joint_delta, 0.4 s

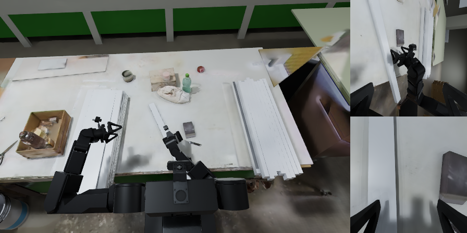R joints -20 -6 41 -86 16 -17 79, 459 24 70, 61 -5 -79, 31 -90 30, 74. L joints 11 -68 0 105 133 24 -62, 391 331 312, 38 -81 -45, 4 -47 88, 89. Camera -156 16 1273, 55 -1 -84, -4 -100 -2

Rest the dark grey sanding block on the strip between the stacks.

R451531404527396518504516 L500500500500500500500501
